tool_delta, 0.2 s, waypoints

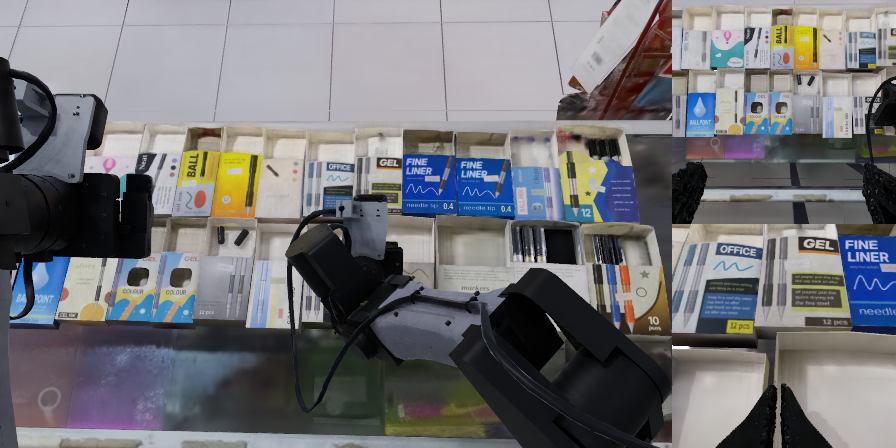R -6 814 406, 4 64 77, 100 -1 -5, 6. L -244 519 296, 0 87 49, 100 2 -5, 94. Camera 846, -5 88 47, 100 5 0

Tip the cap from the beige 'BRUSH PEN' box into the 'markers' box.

R502501499500501500499 L500500500
